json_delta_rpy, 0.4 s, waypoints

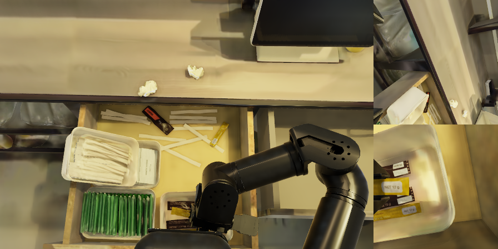R 183 -56 -105, 3 8 -100, -98 18 -1, 19. L 265 532 198, 70 -40 -59, -50 -86 -2, 105. Camera 143 -10 904, 31 1 -95, 2 -100 0

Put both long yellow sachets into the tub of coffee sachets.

{"right": {"position": {"x": -4.2, "y": -1.2, "z": -48.7}, "rotation": {"roll": -0.4, "pitch": 0.9, "yaw": -0.3}, "grip": 0.00}}
